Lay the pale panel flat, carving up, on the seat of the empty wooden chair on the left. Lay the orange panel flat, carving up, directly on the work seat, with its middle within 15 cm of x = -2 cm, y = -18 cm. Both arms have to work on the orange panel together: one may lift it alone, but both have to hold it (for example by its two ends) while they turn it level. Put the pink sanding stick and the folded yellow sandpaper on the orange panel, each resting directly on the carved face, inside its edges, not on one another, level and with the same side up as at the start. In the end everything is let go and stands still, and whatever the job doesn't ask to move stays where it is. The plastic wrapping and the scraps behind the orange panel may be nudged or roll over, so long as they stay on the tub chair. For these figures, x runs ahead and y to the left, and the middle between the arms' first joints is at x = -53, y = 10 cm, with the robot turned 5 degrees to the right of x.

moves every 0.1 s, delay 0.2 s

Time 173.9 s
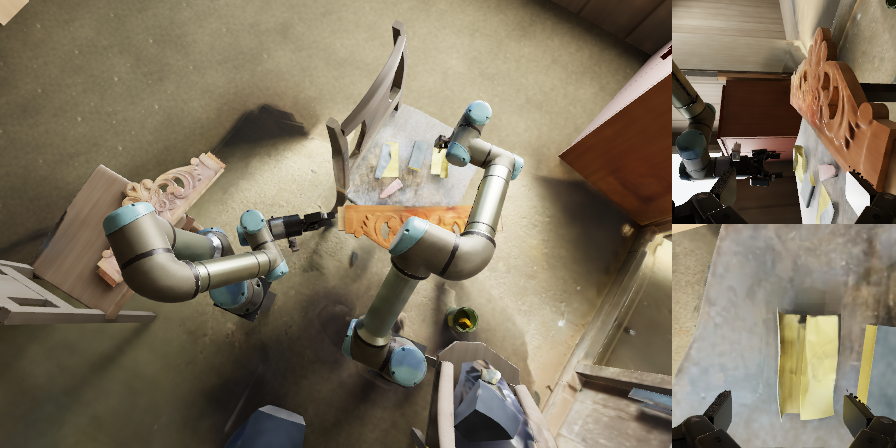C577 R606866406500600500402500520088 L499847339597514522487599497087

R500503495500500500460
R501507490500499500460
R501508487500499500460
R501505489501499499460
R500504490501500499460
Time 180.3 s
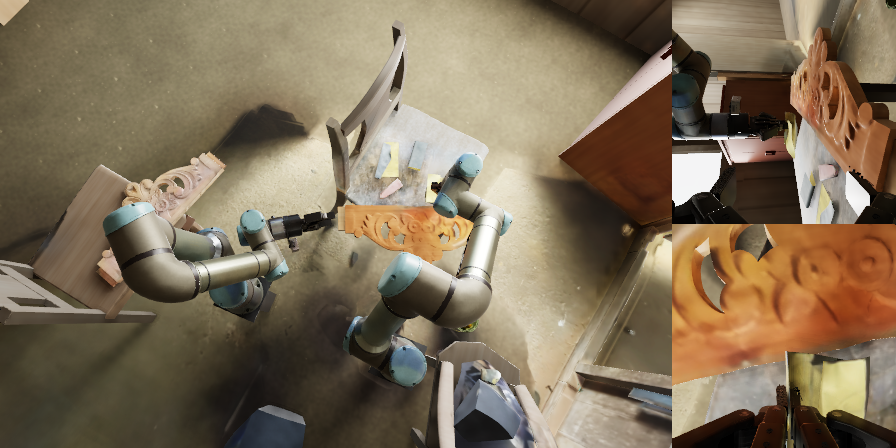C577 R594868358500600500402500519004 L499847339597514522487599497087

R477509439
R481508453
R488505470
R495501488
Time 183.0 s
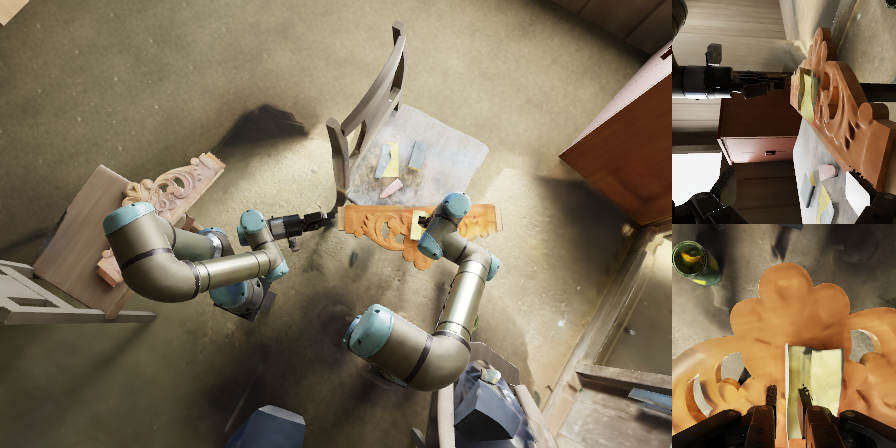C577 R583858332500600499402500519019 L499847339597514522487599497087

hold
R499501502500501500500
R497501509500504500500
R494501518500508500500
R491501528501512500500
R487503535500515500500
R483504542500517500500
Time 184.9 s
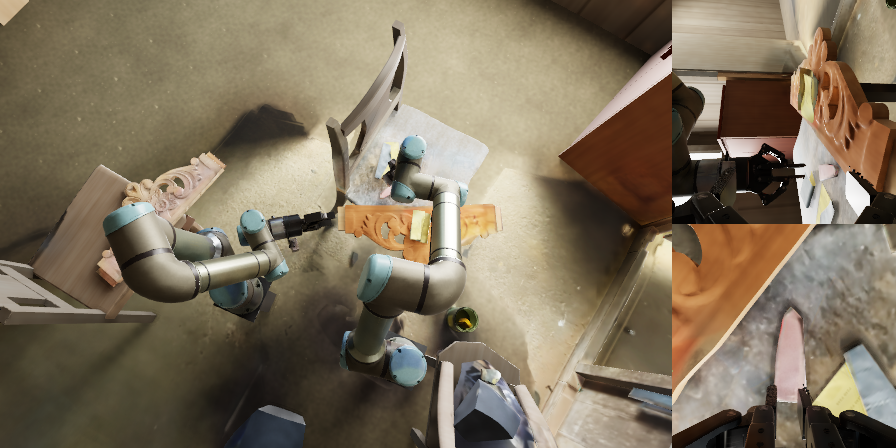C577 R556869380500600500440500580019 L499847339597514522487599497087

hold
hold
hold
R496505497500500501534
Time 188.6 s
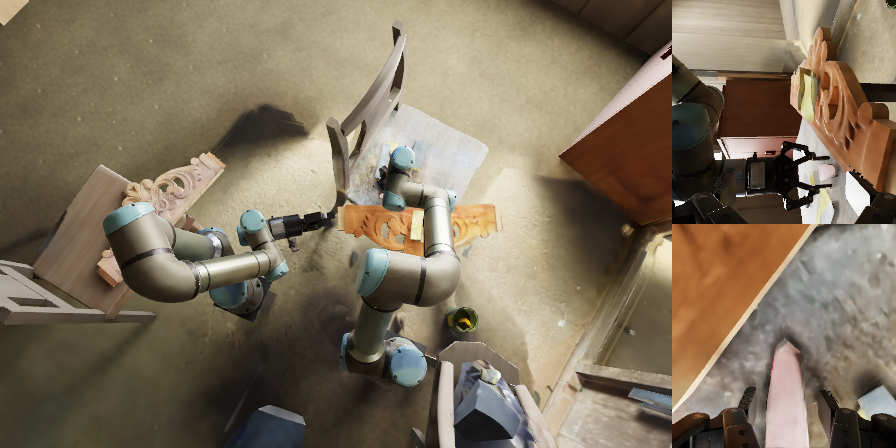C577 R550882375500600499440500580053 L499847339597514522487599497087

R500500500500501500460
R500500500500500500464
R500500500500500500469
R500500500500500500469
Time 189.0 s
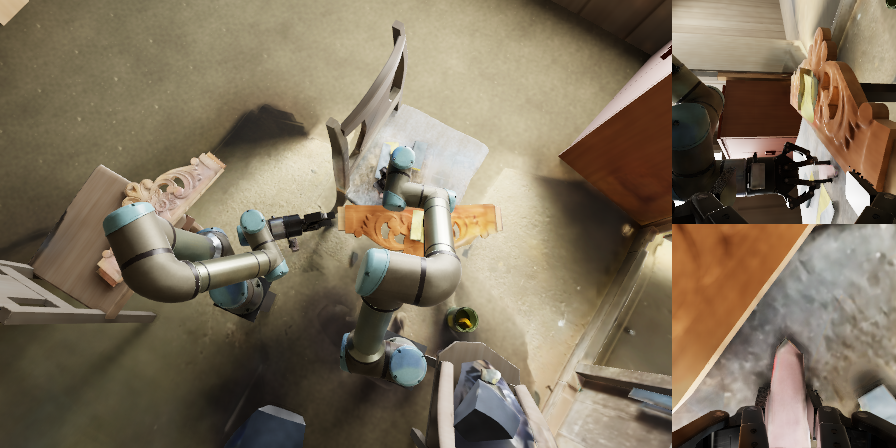C577 R550882375500600499441500581032 L499847339597514522487599497087

R500500500500500500469
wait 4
R500493500
R500486500
R507468498
R514456496
R513466497
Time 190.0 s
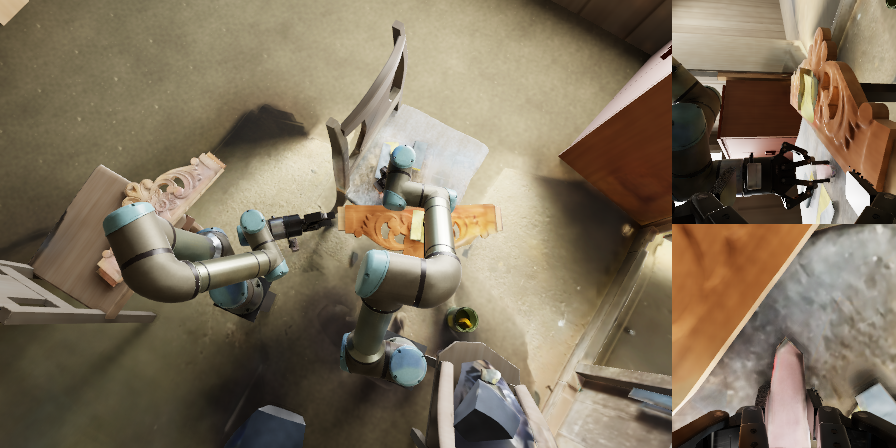C577 R551878375499600499441500581032 L499847339597514522487599497087

R505485499
hold
hold
R511500499500501500490
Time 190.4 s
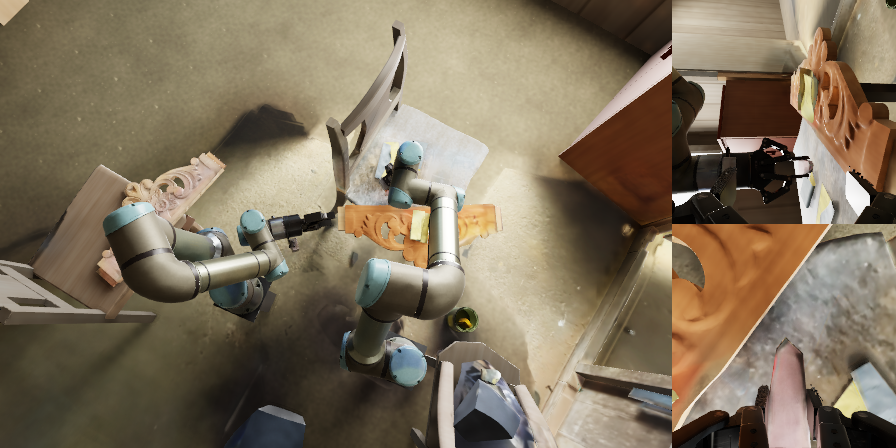C577 R554869374499600499441500581032 L499847339597514522487599497087

R541503496500505500490
R581506490500509500490
R613508480500513500490
R629509467500515500490
R631510455500516500490
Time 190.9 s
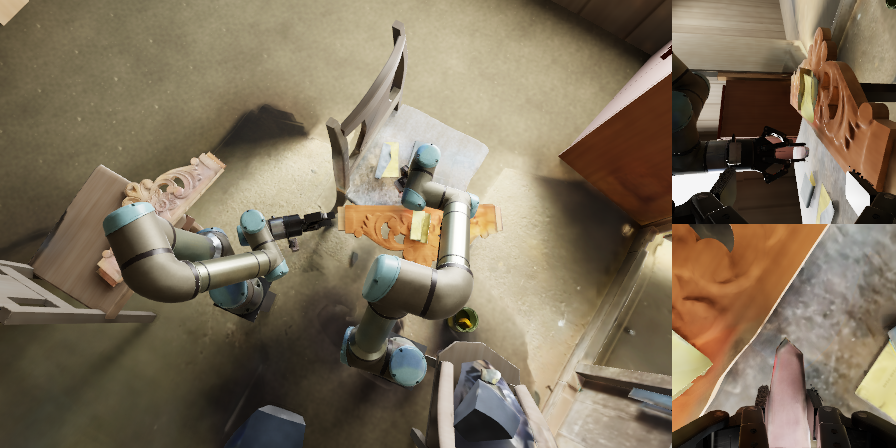C577 R578872370499600499449500586032 L499847339597514522487599497087

R618509449500515500490
R593507452501513500490
R559504465501509499490
R525501483500504499490
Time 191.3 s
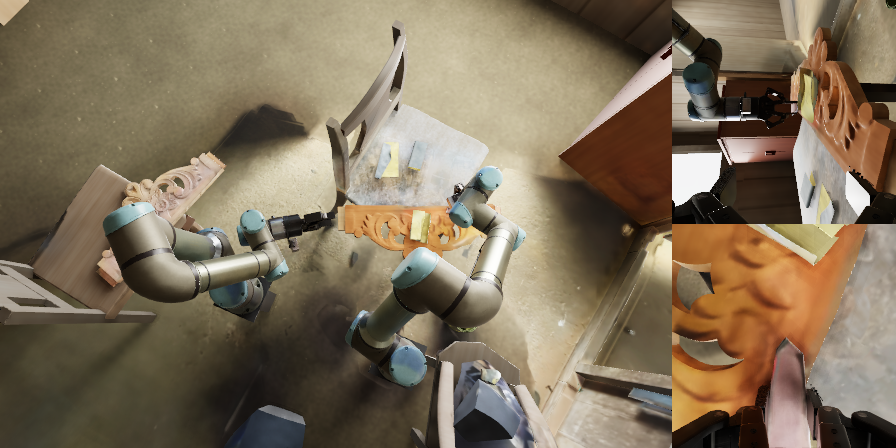C577 R621875351499600499466500594032 L499847339597514522487599497087

R506499496
hold
hold
hold
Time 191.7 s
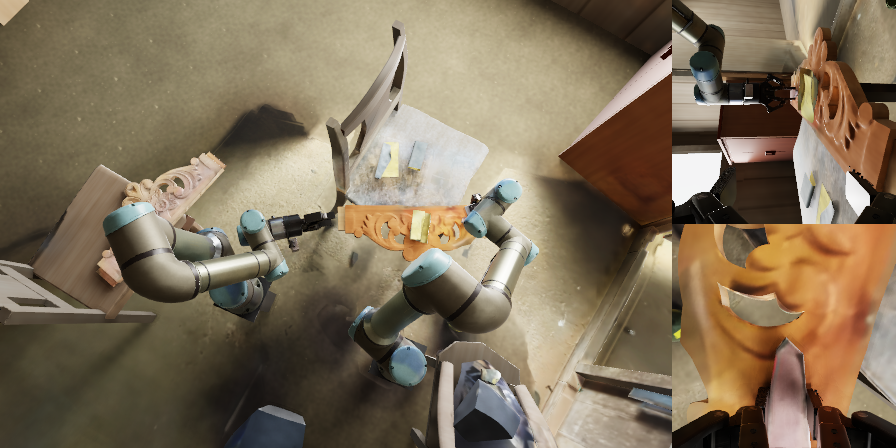C577 R627876347500600499470501595032 L499847339597514522487599497087

hold
R500499500500500500520
R500499500500500500520
R500500500500500500520
R500500500501500500515
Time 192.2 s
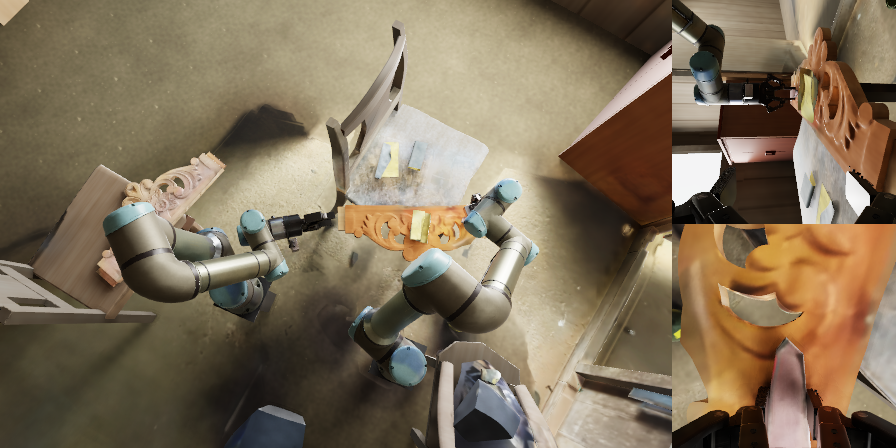C577 R627876347500600499470501595038 L499847339597514522487599497087

hold
hold
hold
hold
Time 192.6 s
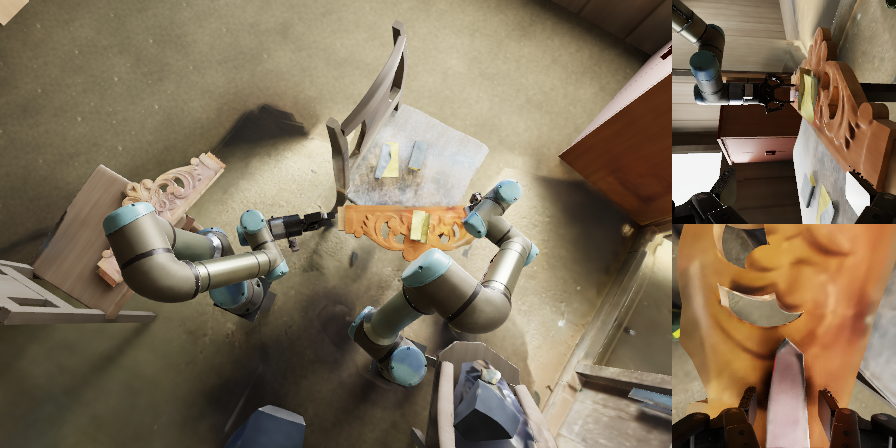C577 R627876347500600500470500595053 L499847339597514522487599497087

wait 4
R500493500
R500486500
R500463500
R500446501
R501433501
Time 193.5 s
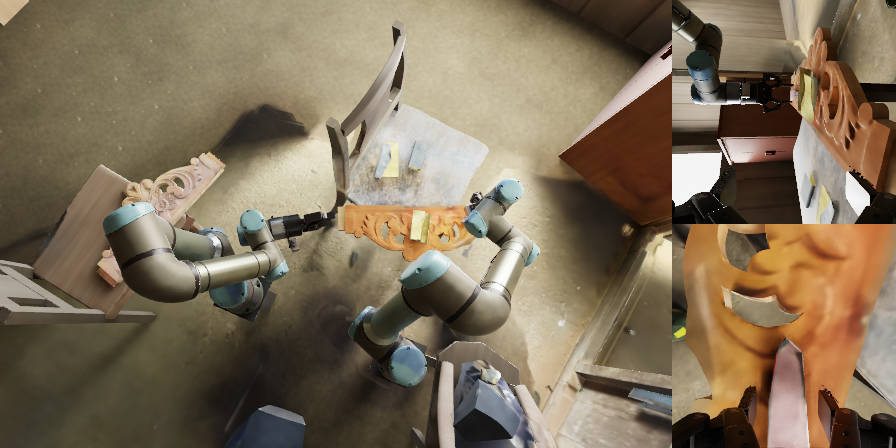C577 R627871347499600500470500595053 L499847339597514522487599497087

R500435501
R500459501
R500483501
hold
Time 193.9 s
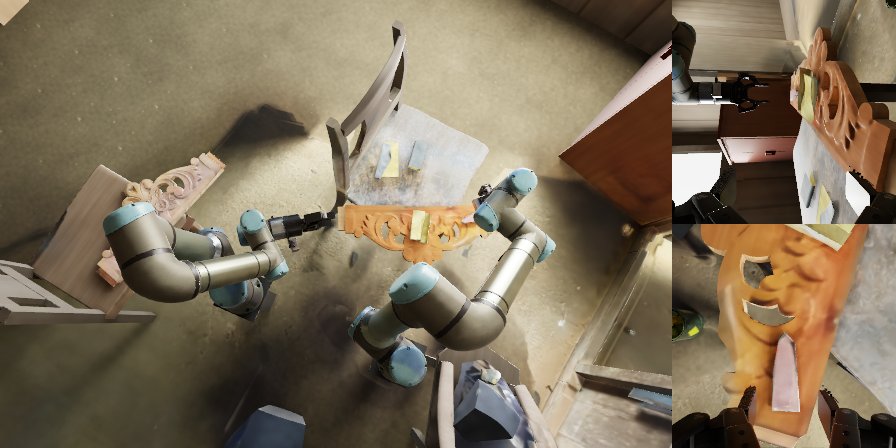C577 R627848347500600500470500595053 L499847339597514522487599497087

hold
hold
hold
hold
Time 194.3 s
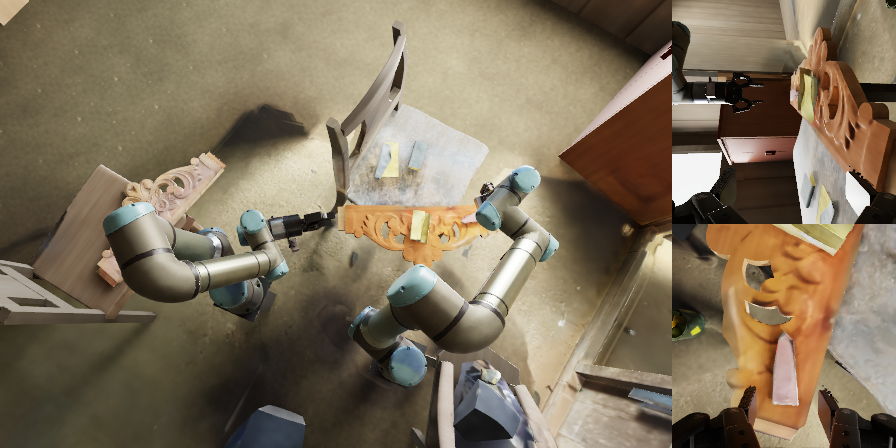C577 R627848347500600500470500595053 L499847339597514522487599497087

hold
hold
hold
hold
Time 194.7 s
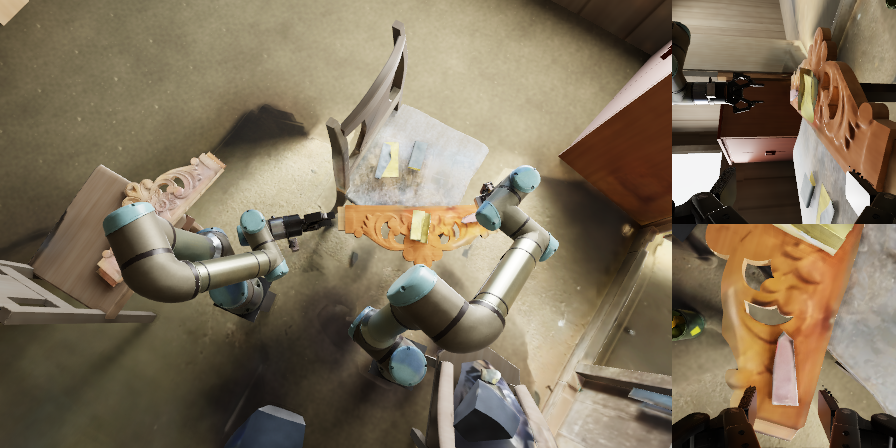C577 R627848347500600500470500595053 L499847339597514522487599497087

hold
hold
hold
hold
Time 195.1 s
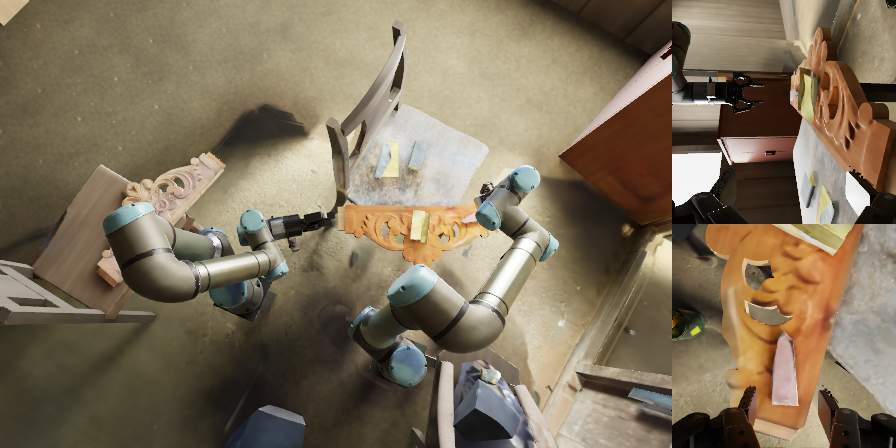C577 R627848347500600500470500595053 L499847339597514522487599497087

done
